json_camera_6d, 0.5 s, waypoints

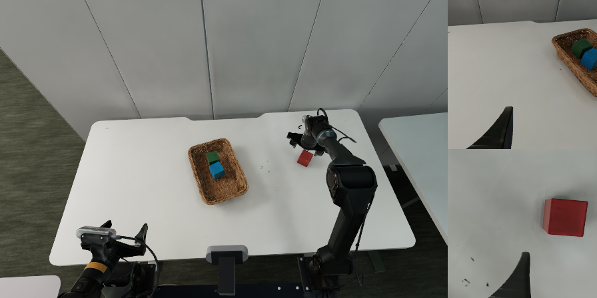R 337 0 997, 14 36 92, 88 38 -29, 78. L -276 221 683, 11 -46 88, 99 7 -9, 101. Camera 980, -2 -54 -84
{"right": {"position": [0.337, 0.000, 0.997], "rotation": [0.457, -0.851, 0.261, 0.878, 0.384, -0.286], "gripper": 0.078}, "left": {"position": [-0.276, 0.221, 0.683], "rotation": [0.020, -0.884, -0.468, 0.993, 0.071, -0.092], "gripper": 0.101}}

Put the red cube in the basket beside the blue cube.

{"right": {"position": [0.365, 0.028, 1.062], "rotation": [0.503, -0.834, 0.228, 0.850, 0.428, -0.308], "gripper": 0.078}, "left": {"position": [-0.276, 0.221, 0.683], "rotation": [0.019, -0.883, -0.468, 0.993, 0.071, -0.092], "gripper": 0.101}}
